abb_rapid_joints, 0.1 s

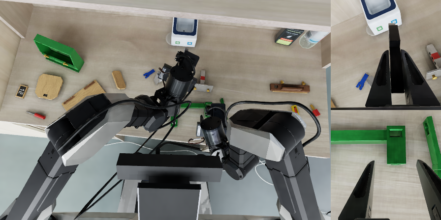R joints 42 132 -23 -75 -35 21, 315 -151 48, 71 1 -71, 0 -100 -1, 49. L joints -49 137 -86 -33 36 7, 457 -46 161, 84 -20 -50, -35 -91 -22, 12. Camera 152 -2 830, 23 0 -97, 2 -100 0
T_ROB_R: MoveAbsJ [41.7,132.5,-23.0,-75.2,-35.1,20.8], vmax, fine, tool0;
T_ROB_R: g_MoveTo 49.1;
T_ROB_L: MoveAbsJ [-49.5,136.7,-85.7,-33.1,36.4,7.2], vmax, fine, tool0;
T_ROB_L: g_MoveTo 11.7;

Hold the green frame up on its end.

T_ROB_R: MoveAbsJ [39.0,136.0,-26.5,-76.0,-32.9,19.3], vmax, fine, tool0;
T_ROB_R: g_MoveTo 49.6;
T_ROB_L: g_MoveTo 0.0;
